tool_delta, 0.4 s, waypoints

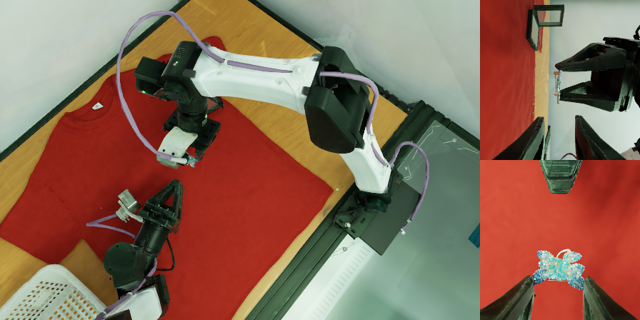R -107 656 224, -12 92 -36, -92 2 38, 39. L -138 661 144, 37 6 93, 0 -100 6, 26. Camera 747, 0 95 30, 100 0 0

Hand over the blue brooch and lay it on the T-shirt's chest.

R506500494499502500495 L501501502500500500500
